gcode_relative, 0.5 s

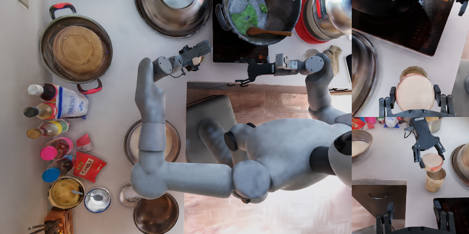R 329 19 153, 25 86 -44, 96 -28 0, 69. L 443 170 102, 11 -75 -65, -99 -15 1, 67. Camera 331 461 898, -12 -17 -98, -31 -93 20

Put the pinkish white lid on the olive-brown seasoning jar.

T1 G91 G1 X0.0 Y0.0 Z0.0 A0.0 B0.0 C0.0 S70.4
T2 G91 G1 X3.6 Y-23.3 Z-4.1 A0.0 B0.0 C0.0 S26.1
